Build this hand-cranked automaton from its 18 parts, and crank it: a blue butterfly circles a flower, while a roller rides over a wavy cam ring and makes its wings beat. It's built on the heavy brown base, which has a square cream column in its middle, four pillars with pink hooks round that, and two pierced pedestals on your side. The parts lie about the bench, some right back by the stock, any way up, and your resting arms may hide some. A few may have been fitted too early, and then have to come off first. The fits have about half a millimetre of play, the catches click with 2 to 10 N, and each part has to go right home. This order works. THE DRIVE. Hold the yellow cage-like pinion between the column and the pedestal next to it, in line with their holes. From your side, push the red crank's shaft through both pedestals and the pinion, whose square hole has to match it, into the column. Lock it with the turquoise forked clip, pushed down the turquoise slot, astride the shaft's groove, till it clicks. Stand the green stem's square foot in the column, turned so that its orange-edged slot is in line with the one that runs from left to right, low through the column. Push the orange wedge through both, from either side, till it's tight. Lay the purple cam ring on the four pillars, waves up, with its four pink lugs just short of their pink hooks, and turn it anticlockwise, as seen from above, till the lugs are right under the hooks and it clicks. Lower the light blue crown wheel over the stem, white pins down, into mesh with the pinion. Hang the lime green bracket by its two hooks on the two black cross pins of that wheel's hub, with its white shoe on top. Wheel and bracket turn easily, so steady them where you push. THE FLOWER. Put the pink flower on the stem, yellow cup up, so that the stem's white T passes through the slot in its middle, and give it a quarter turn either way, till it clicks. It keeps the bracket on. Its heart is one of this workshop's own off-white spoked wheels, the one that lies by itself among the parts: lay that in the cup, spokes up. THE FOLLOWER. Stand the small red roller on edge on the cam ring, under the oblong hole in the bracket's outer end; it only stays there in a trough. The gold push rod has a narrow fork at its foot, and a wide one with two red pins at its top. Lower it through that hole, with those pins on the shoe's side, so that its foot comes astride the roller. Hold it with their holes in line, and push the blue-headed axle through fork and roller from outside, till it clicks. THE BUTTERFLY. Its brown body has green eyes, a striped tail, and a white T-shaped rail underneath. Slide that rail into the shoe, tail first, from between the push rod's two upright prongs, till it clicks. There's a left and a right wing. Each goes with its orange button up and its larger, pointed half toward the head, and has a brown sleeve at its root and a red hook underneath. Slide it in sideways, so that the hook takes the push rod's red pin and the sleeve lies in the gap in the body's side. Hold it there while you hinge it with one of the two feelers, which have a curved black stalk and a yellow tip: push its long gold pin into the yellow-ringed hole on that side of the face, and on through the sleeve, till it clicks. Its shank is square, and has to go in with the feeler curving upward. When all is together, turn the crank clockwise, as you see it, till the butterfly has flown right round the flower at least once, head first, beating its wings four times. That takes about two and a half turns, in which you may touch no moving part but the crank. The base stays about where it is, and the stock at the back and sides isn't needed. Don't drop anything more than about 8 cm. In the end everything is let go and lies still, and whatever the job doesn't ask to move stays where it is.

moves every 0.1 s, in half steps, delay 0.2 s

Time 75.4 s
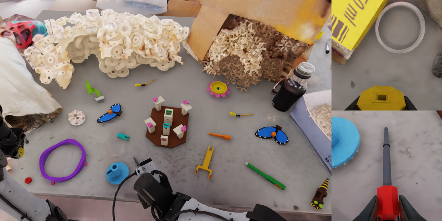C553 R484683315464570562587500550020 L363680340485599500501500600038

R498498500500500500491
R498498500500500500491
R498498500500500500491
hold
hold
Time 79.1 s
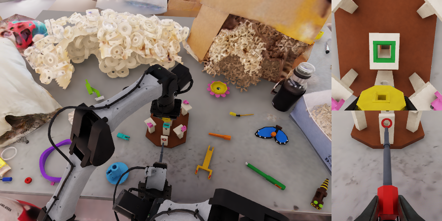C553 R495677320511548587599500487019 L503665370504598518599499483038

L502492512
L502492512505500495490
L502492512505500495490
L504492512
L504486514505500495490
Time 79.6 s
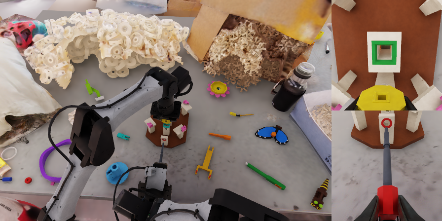C553 R495677320511548587599500487019 L502668369504598517598499482038

L504484512505500495490
L503484510
L505486507
L505486503
L505486503
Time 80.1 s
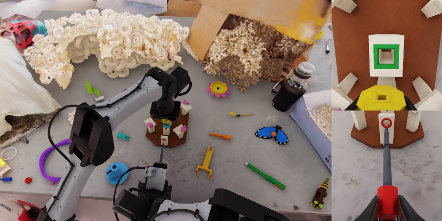C553 R495677320512548587599500487019 L502668370504598518598499482038

L504488501
L502488502
L500492500
L500494498
L500494498
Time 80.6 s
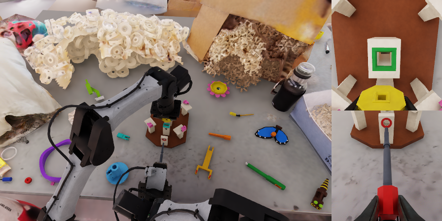C553 R495677320512548587599500487019 L503667371505598519598498482038

L500494498
L500494498
L500494498
L500496498
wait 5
L502506500
L502508502
L502514502
L503518504496500503490
L503522508
L504524512498498502490
L499538508495498505490
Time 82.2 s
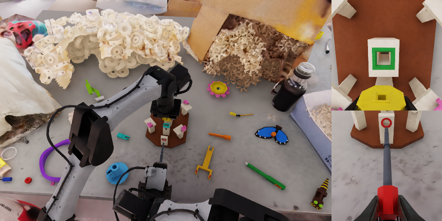C553 R495677320512548587599500487019 L503665371506598520598497482038

L497550506493498507490
L496554501491498509490
L497558494489500510490
L497560494489500510490
L497560494489500510490
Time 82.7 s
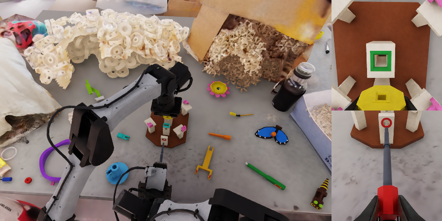C553 R495677320512548587599500487020 L504664372507597521598496482038

L497560494489500510490
L497560494489500510490
L497558496489500510490
L497556496491500509490
L497546496491500509490
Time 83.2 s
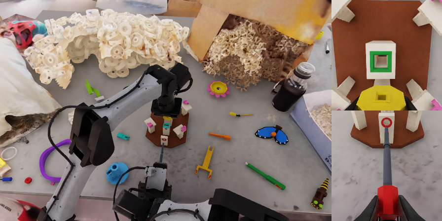C553 R495677320512549587599500487020 L504666372507598520598497482038

L497526496497500505490
L498506498
L498496500
L498496500
L498496500
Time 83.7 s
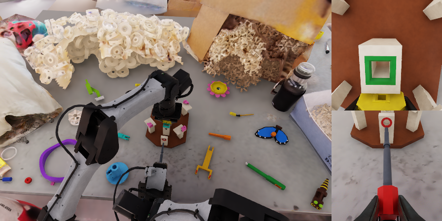C553 R495677320512549587599500487020 L503673372503599516598500482038

L498496498
L498496498
L498496500
L498496500
L498496500
L498496498
L498496498
L498496498
L498496500
L498496500
L498496500
L498496500
L500496500
L500496500
L500496500
L497498506
L498498512500498500490
L500504512
L501510510
L501522508496498501490
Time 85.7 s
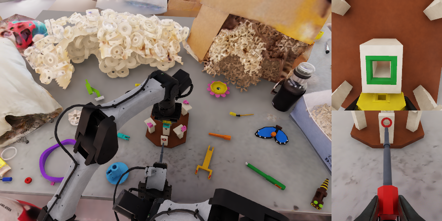C553 R495677320511549587599500487020 L503673372503599517598500482038

L503530506
L503536504494500503490
L504540501495500505490
L504546501493500505490
L504550499493500505490
L504544499492500503490
L504542499492500503490
L504542499492500503490
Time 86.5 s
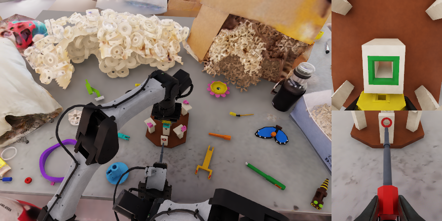C553 R495677320511549587599500487020 L503673372502599516598501483038

L504542499492500503490
L504542499492500503490
L504542499492500503490
L504542499492500503490
L504540499494500503490
L504540499494500503490
L504540499494500503490
L506534501496500499490
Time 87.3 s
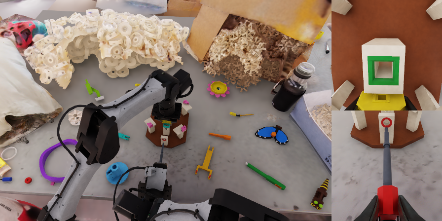C553 R495677320511549587599500487020 L503673372501599516598502483038

L507526505497498496490
L507522505
L505516507499496494490
L505512509501496492490
L505508509503496490490
L503504510503494490490
L503502510503494490490
L503510510501494494490
L503516508499496496490
L503522506
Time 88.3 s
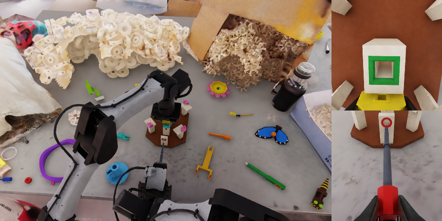C553 R495677320511549587599500487020 L503673372503599516599499483038

L503528504498498498490
L503534504
L502538502496498501490
L504542501
L504544501494500501490
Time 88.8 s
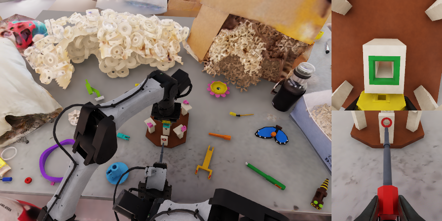C553 R495677320511549587599500487020 L503673372504599517599499483038

L504544501
L504544501
L504544501
L504544501
L504544501
L504544501
L504544501
L504544501
L505534503496500501490
L507526505498498498490
L505520507499498496490
L505514509
L505512509
L506508511501498496490
L506514511
L505522509499498496490
L507528507498498498490
L507534507
L507540505496500501490
L507546505
L506552503494500503490
L505558503492500503490
L505558503492500503490
L505556503492500503490
L505556503494500503490
L505556503494500503490
L505556503494500503490
